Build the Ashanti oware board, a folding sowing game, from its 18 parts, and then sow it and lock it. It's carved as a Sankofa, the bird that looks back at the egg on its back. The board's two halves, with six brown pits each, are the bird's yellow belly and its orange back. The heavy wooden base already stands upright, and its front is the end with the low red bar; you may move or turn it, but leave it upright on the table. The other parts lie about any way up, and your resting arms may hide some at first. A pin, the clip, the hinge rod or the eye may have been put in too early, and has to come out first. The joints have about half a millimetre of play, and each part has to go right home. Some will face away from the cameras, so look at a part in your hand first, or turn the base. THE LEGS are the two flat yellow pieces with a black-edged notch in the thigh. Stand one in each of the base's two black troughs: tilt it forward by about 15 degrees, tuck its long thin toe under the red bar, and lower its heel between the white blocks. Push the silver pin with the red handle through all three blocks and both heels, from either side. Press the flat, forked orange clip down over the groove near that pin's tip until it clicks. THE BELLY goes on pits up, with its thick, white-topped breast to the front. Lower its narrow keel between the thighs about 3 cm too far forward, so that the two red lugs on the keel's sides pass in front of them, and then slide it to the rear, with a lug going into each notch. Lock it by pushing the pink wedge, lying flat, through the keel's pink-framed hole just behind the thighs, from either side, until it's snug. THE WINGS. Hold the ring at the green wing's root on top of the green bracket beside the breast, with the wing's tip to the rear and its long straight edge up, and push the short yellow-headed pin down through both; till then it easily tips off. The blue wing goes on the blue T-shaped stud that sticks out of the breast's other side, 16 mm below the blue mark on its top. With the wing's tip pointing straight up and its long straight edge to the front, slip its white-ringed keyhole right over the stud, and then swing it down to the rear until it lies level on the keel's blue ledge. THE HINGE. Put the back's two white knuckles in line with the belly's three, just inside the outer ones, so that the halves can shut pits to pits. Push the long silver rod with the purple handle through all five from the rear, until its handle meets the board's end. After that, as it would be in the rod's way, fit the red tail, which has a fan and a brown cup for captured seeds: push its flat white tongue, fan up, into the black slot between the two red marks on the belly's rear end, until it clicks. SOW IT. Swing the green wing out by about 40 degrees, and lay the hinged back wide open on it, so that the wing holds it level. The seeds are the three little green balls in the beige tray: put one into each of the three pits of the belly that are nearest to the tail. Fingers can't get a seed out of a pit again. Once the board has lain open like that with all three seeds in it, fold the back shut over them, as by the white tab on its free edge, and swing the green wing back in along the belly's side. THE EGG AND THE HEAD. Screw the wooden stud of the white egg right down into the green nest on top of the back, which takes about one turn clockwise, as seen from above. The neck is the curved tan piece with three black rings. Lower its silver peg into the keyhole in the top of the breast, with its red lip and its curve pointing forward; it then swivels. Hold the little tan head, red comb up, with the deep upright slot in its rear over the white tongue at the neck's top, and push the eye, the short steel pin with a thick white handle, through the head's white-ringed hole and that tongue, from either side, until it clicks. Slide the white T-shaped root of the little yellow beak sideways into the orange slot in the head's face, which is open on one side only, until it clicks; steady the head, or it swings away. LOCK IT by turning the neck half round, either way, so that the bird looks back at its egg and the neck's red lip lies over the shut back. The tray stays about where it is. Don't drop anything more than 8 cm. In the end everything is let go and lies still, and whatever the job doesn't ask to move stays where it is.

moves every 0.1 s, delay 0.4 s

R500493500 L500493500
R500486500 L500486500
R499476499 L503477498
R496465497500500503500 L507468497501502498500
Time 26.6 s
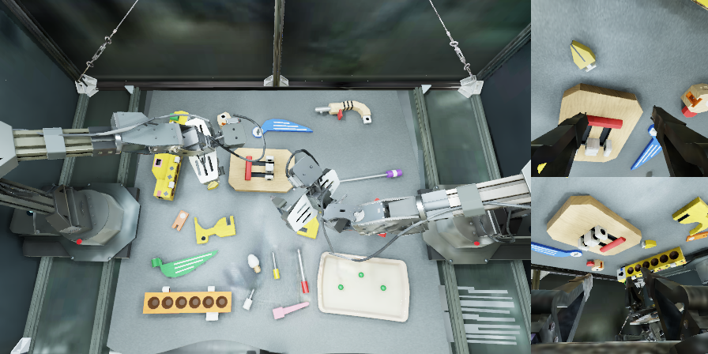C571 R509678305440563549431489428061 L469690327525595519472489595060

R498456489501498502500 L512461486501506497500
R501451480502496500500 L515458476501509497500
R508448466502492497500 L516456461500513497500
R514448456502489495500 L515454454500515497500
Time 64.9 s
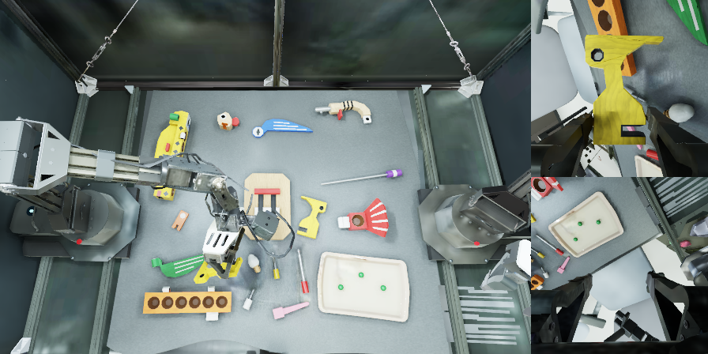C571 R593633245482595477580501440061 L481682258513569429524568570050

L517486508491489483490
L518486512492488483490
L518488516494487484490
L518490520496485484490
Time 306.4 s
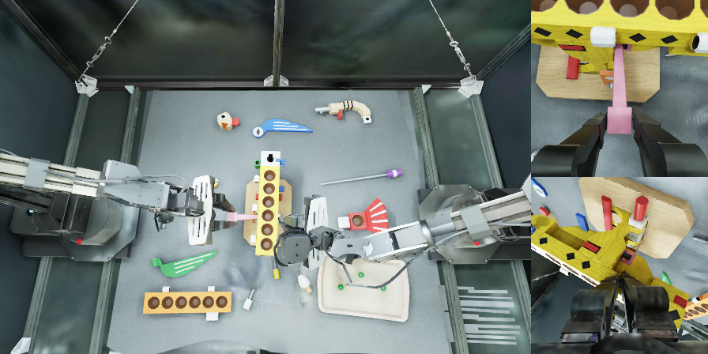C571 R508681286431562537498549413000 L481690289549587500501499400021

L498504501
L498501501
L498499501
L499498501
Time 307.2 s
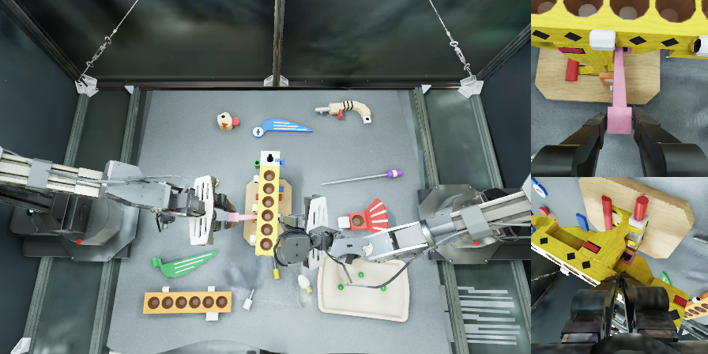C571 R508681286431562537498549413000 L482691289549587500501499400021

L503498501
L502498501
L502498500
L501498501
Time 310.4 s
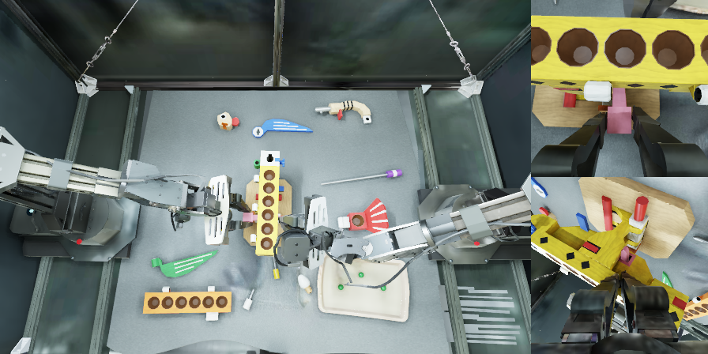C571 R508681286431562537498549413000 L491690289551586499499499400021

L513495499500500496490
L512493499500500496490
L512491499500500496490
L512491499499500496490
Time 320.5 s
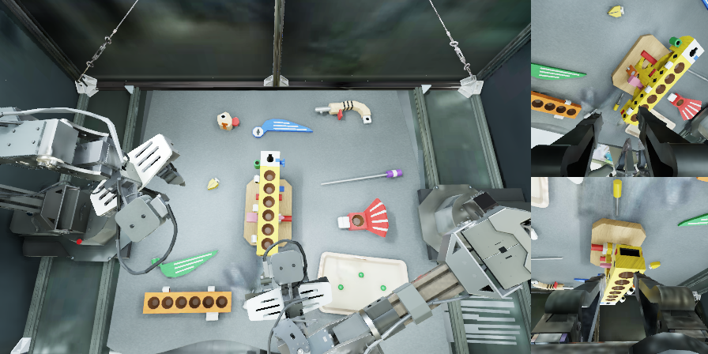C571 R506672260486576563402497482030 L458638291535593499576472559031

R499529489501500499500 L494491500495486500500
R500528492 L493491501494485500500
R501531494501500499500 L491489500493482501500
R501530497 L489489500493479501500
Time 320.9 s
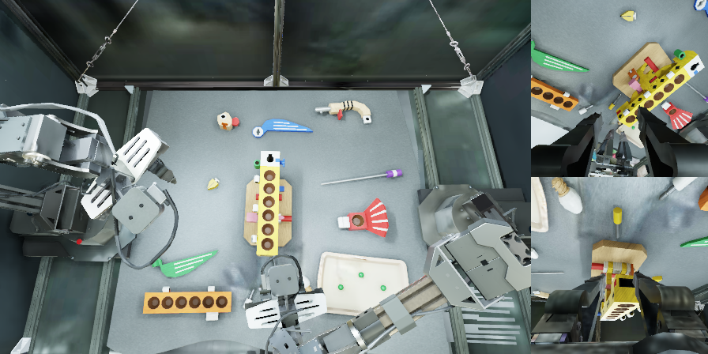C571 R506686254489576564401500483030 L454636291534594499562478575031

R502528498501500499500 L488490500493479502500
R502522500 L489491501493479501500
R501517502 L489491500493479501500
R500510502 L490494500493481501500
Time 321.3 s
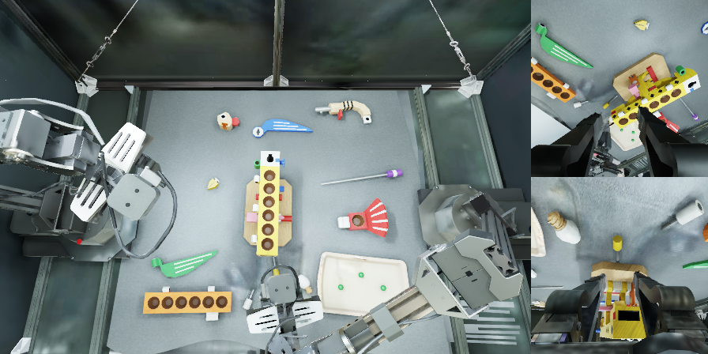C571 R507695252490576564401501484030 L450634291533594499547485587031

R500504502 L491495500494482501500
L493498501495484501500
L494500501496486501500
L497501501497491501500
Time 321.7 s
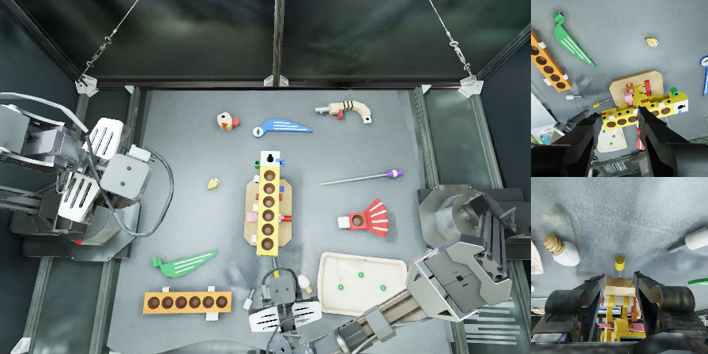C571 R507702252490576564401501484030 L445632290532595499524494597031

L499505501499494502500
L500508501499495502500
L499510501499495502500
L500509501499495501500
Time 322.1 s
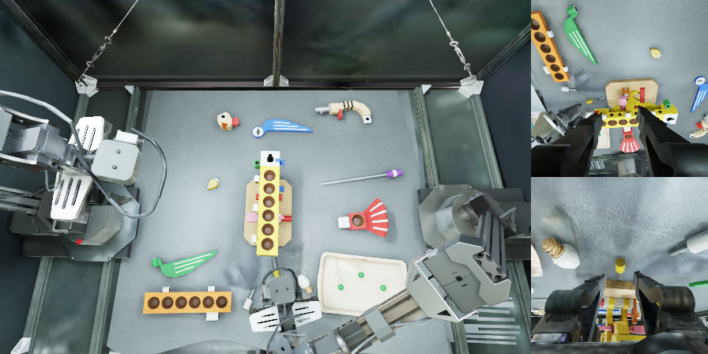C571 R508702252491576564401501484030 L442631290532595498508499600031

L501506502499496501500
L503504502
L504503502
L504502502
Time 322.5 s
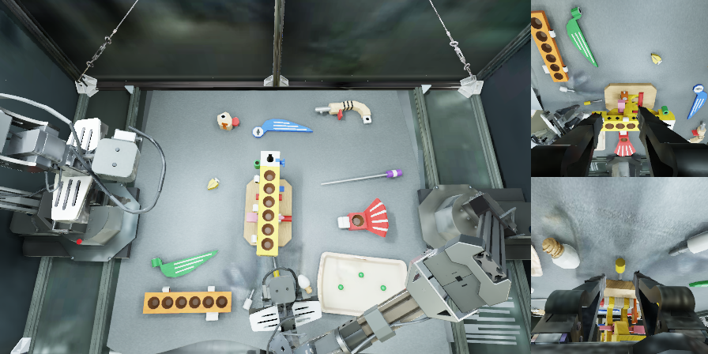C571 R507702252490576565401501484030 L440633290531595498503501600031

L504502502
L504503502
L503502502
L502502501
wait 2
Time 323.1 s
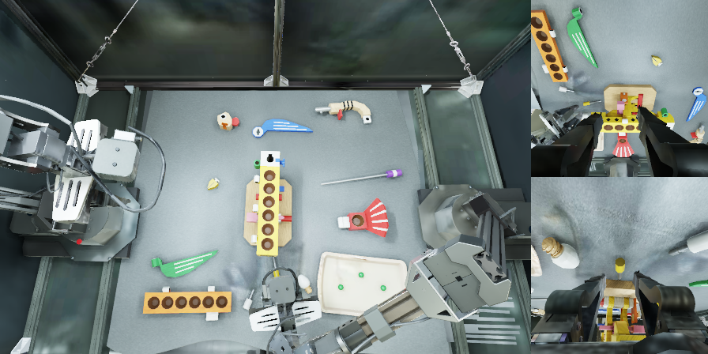C571 R507702252490576565401501484030 L440633290531595498502501600031

hold
hold
hold
R499504503499500499500
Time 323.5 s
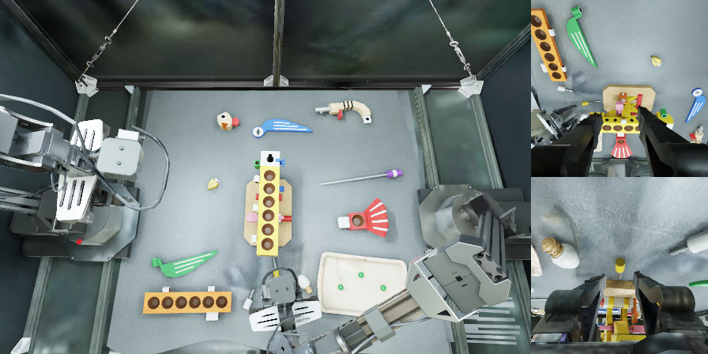C571 R507702252490576565401501484030 L441634290531595498501501600031

R498509507499501499500
R498511509
R498511511500502499500
R498509509
R499507507
R499507506
R500506505
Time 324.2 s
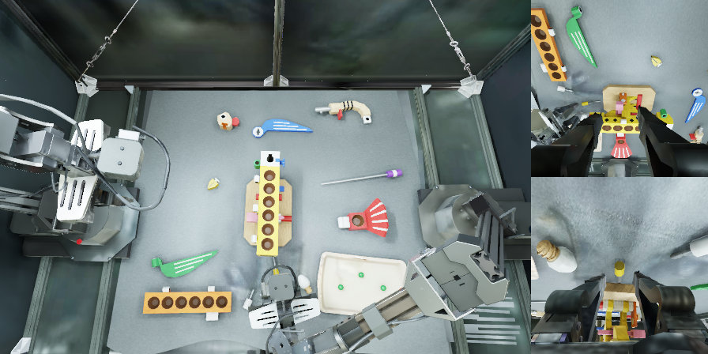C571 R507705254491576564401502484030 L441634290531595498501501600031

R499506506
R499507507
R499506506
R499503504
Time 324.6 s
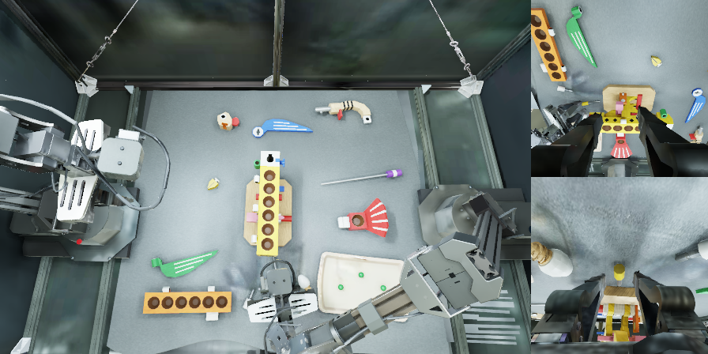C571 R507707256492576564401502485030 L441634290531595498501501600031

R499502503
R500502502
hold
hold
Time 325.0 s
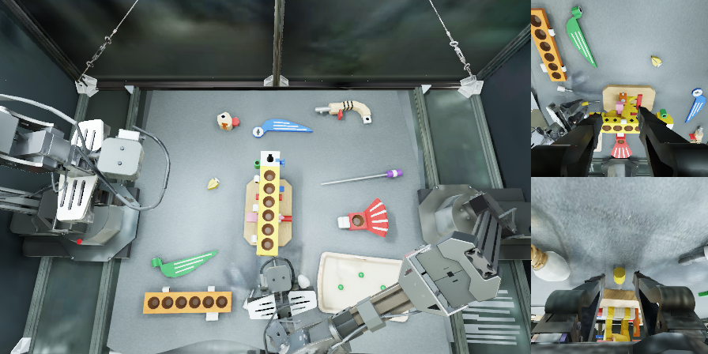C571 R506708257492576564401502485030 L441634290531595498501501600031

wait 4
R500500500500500500470
R500499500500500500470
R500499500500500500484
R500500500500500500489
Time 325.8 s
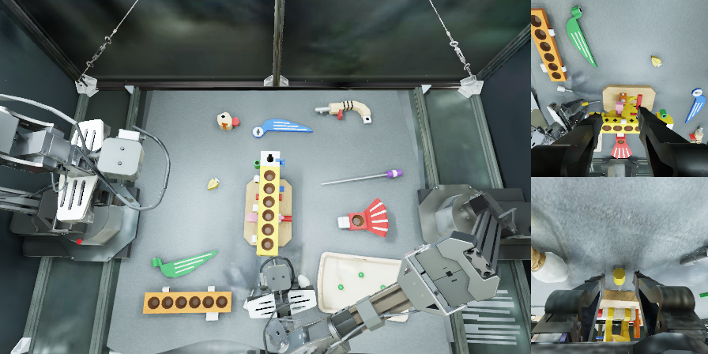C571 R506709258492576564401502485030 L441634290531595498501501600031

R500500500500500500489
R500499499500500500489
R500495500
R500491500
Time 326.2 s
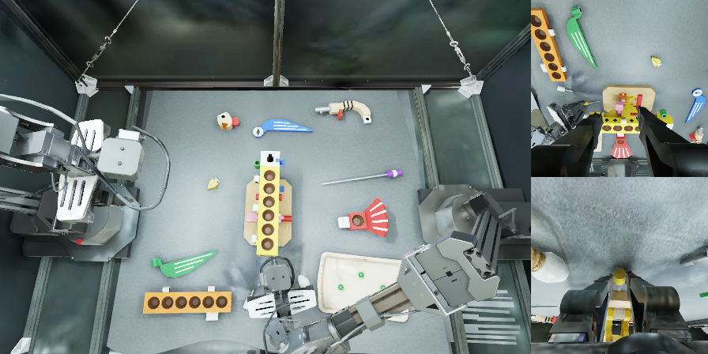C571 R506709258492576565401502485012 L441634290531595498501501600031

R500486500
R498481499
R497477498
R497475497
R495479497
R496484496
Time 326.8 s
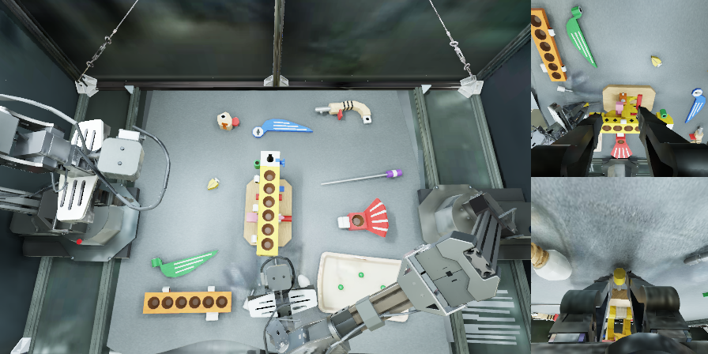C571 R507708258494575566401504486012 L441634290531595498501501600031

R496488496
R496489496
R495489497
R496489497
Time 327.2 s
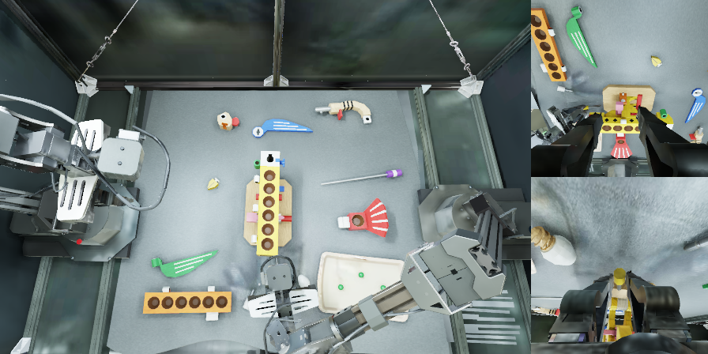C571 R508704258494575566401504486012 L441634290531595498501501600031

R497491498
R498494498
R499498499
hold
hold
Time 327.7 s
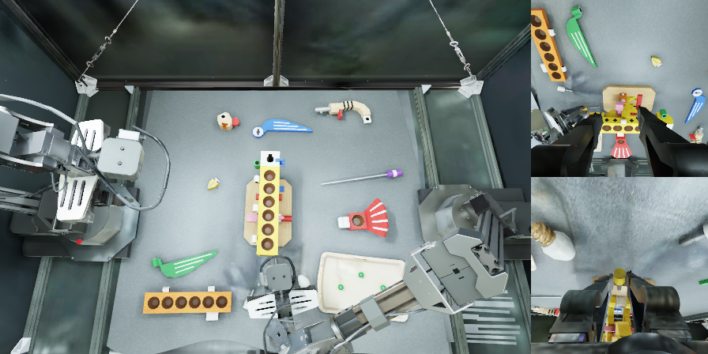C571 R507702258493576565401503486012 L441634290531595498501501600031

hold
R498495495 L501494499500500501523
R496489491500499500490 L502488497499499502523
R496481485501497499490 L508491491498497505514
R498478479502494498490 L514497487497497508500
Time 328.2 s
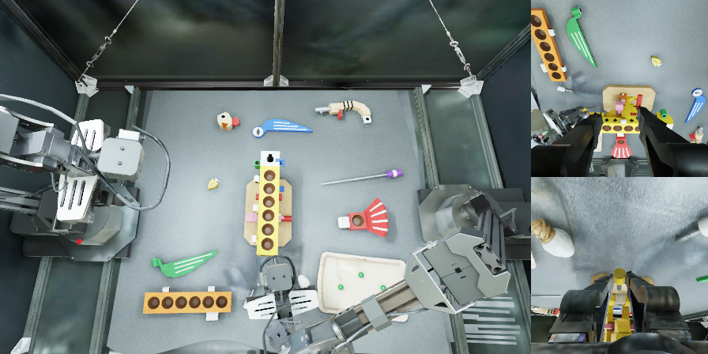C571 R507701258492576565401502485012 L441634290531595498501501600031

R501475473502490497490 L519510481496497510500
R503473470502488497490 L521517479496496511500
R504475474502489497490 L518517480497496509500
R505471475502488497490 L517519480498496508500
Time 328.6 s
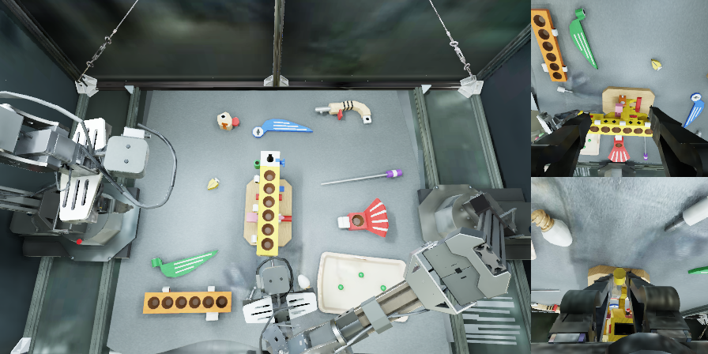C571 R504694255491576564401503483012 L443633288524597498497503600054

R507469475501487497490 L516523480498496508500
R508468474501486497490 L516527479498496509500
R510468474501486497490 L512531478498496510500
R511467475501486497490 L509534479499496510500
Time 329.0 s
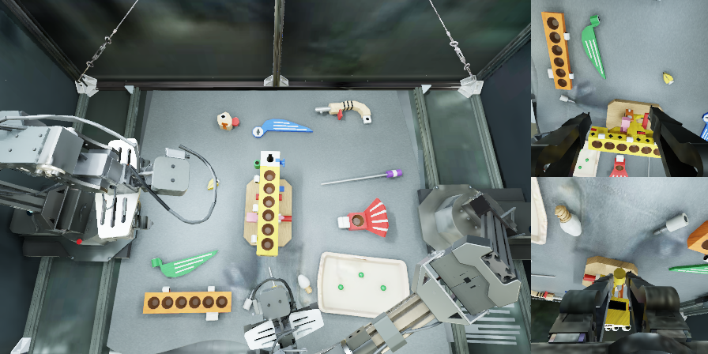C571 R505686246486575564405508469012 L449640282510599495490506599054

R512469477502486497490 L507533480500496510500
R514467477501485497490 L504534480500496509500
R516468477502484496490 L502536481501496509500
R514471480501486497490 L501531484501497507500
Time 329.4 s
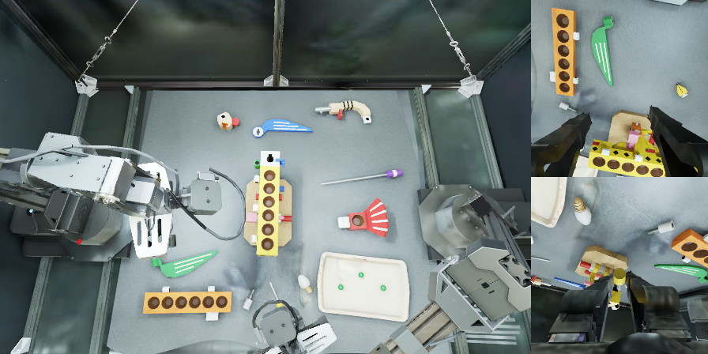C571 R508675238479576562412513454012 L455651275499600494483506598054

R516471480501486496490 L499529485501497507500
R518470481501485496490 L498528487501497506500
R517473483501487497490 L497523488501498505500
R519473483501486496490 L496520490501498504500
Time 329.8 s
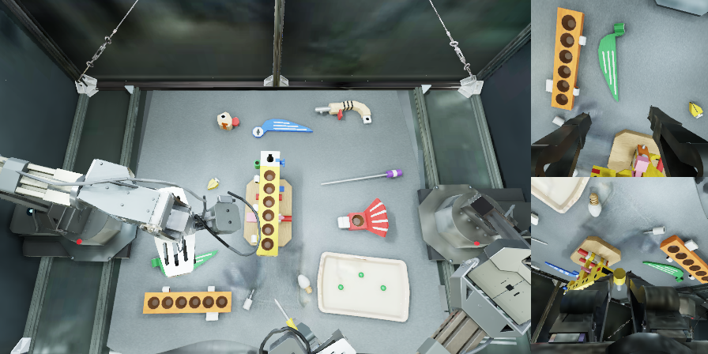C571 R514663231472577558425520437012 L457665269487599495477502597054

R521472484501485496490 L495521491501498504500
R518475486501487497490 L495517492501498504500
R520475487500486496490 L496514493501499503500
R523475487501484495490 L496512494501499502500
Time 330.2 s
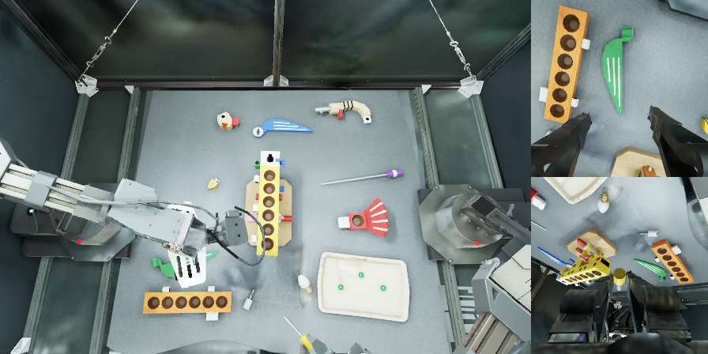C571 R519654226467577554436524427012 L456673266481598496474499597054

R521478488501486496490 L496510495
R523478489501486496490 L496507496500499501500
R525479490501484495490 L496505496
R521483492501487496490 L497503497
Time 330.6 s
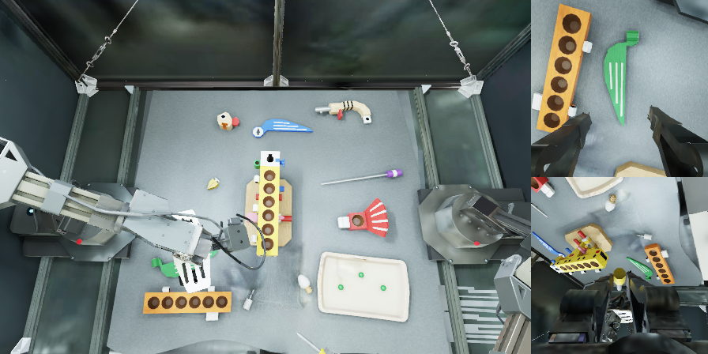C571 R527642222462579547453528416012 L456680264477597497472496596054

R524484493501486495490 L497500497
R527483494502484494490 L497499498
R522487495502487495490 L498498498
R524486495502485495490 L498498498
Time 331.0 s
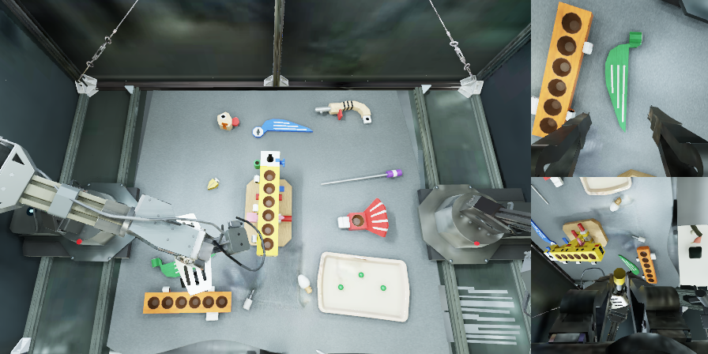C571 R533634220458581541468529410012 L455682263476597497471496596054

R527486498502483494490 L498497498
R523490497501487495490 L498498499
R525490498501486495490 L498498499
R528489500502483494490 L499498499
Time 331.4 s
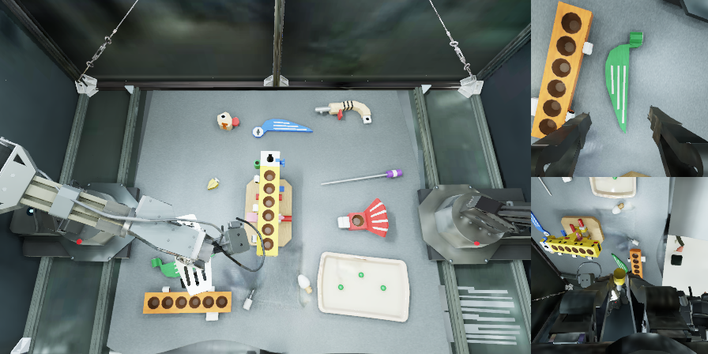C571 R542625220456583533488532406012 L455683263476597497471496596054

R522494498502486495490 L500498500
R524493500501486495490 L500498500
R527494503502483494490
R522497501501487495490
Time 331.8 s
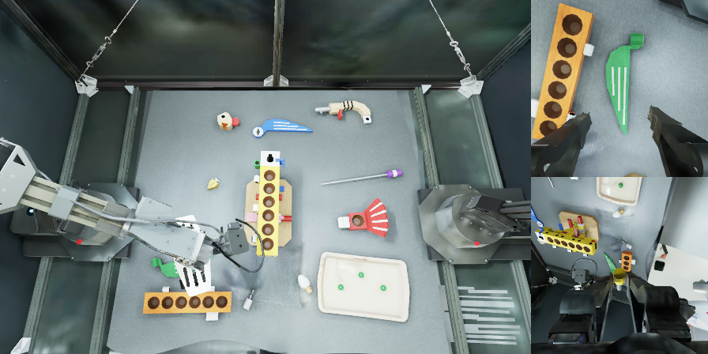C571 R550619222455585526505531405012 L455683263476597497471496596054

R524498502501485495490
R528498504502482493490
R521500501501486495490
R523502502501486494490
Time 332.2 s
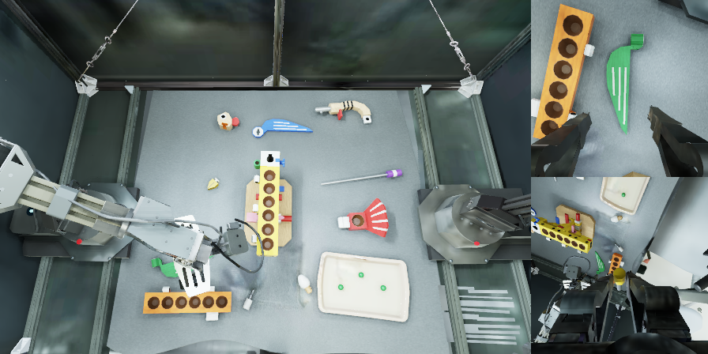C571 R560612225455588516524529407012 L455682263476597496471496596054

R528503506501483493490
R521505502501487494490
R523507504501486494490
R527510507501483493490
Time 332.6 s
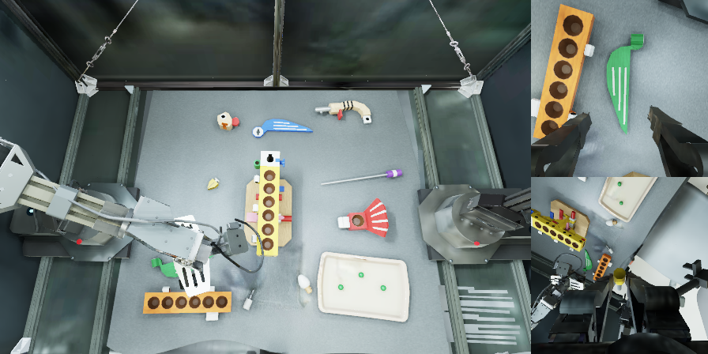C571 R567609228457590508539527412012 L455682263476597496471496596054

R522510503501486494490
R522513504500486494490
R526518506500483493490
R521517503500486493490
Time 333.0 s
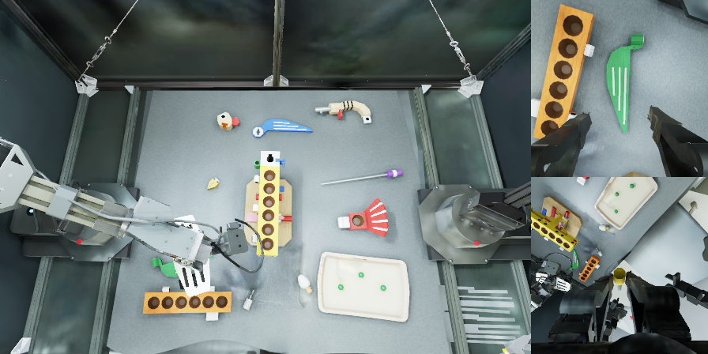C571 R576607234461592499556523420012 L455682263476597496471496596054

R521522503500487493490
R523530503499486492490
R519529503499489492490
R515536501499491492490
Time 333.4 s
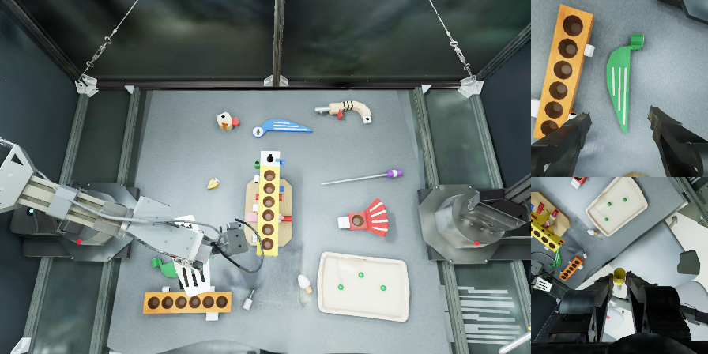C571 R585607239466593488570516430012 L455682263476597496471496596054

R511541499500493492490
R508538496500494493490
R504536494501496494490
R501534492502497494490
